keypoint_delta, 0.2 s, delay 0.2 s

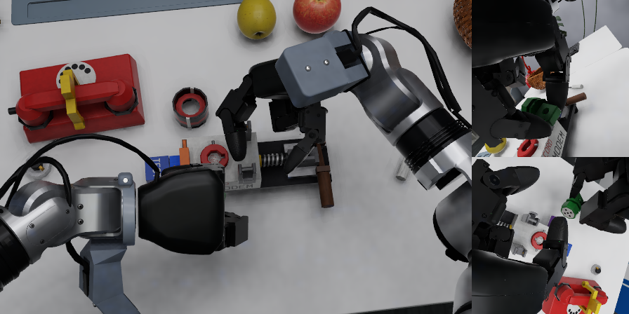R 31 600 214, -19 51 -84, -91 22 35, 46, tips 3 55 130, 0 111 124, -41 42 60. L -34 657 163, 17 91 39, -95 5 30, 17, tips 7 -71 118, 3 -103 124, -40 -49 61. Camera 776, 0 94 34, 100 0 0

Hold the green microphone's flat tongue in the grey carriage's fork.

R495507498501488496507485486t500500500i500500500 L526481489530491506497490517t500500500i500500500m500500500
